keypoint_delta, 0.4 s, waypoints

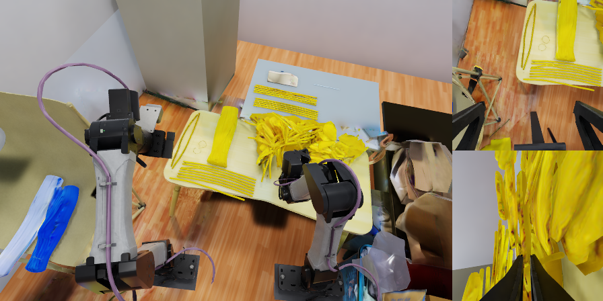R 322 848 499, 54 29 79, -8 95 -29, 7. L -189 603 378, 7 87 48, 99 0 -14, 90. Camera 919, 2 86 51, 100 -2 0

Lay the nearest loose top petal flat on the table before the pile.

R499504499499495502501487506 L500500500
